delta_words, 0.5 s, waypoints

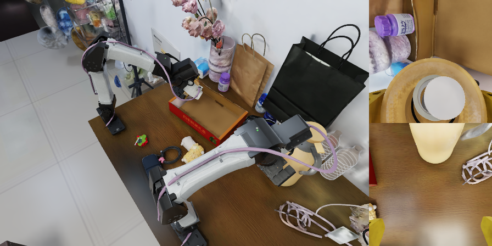R 246 601 297, 36 89 27, 57 2 -82, 94. L 30 751 759, 45 76 47, -52 65 -55, 82. Camera 909, 0 81 59, 100 0 0

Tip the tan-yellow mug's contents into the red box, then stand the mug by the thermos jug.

R right 0 L up 4 near 1 tipaway 0 close 15
